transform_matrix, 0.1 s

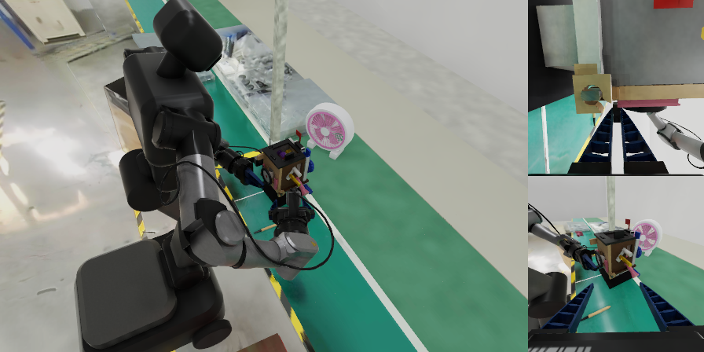R 270 -288 195, 40 86 -33, 91 -41 3, 85. L 257 -89 89, 34 -94 0, 0 0 100, 11. Camera -130 -892 1081, 31 62 -73, 90 -43 1
right matrix: 0.112 0.911 0.397 0.270 0.311 -0.412 0.857 -0.288 0.944 0.028 -0.329 0.195; gripper: 0.085
left matrix: 0.940 0.000 0.341 0.257 0.341 0.000 -0.940 -0.089 0.000 1.000 0.000 0.089; gripper: 0.011

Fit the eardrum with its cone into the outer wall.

right matrix: 0.111 0.911 0.397 0.270 0.311 -0.412 0.857 -0.288 0.944 0.028 -0.329 0.195; gripper: 0.086
left matrix: 0.941 -0.001 0.339 0.263 0.339 -0.003 -0.941 -0.089 0.002 1.000 -0.003 0.088; gripper: 0.000
